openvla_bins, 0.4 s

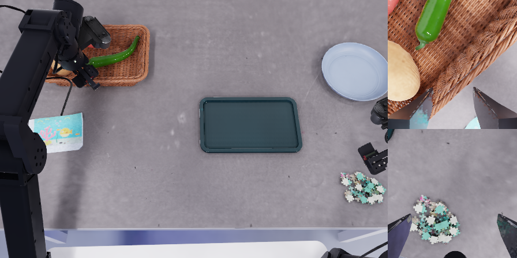R 418 43 758, 3 17 99, 90 -43 5, 88. L -293 -143 889, -10 21 97, 66 74 -10, 41. Camera 848, 1 -41 -91

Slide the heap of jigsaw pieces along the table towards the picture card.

136 141 136 119 109 73 255 111 160 112 118 115 74 0
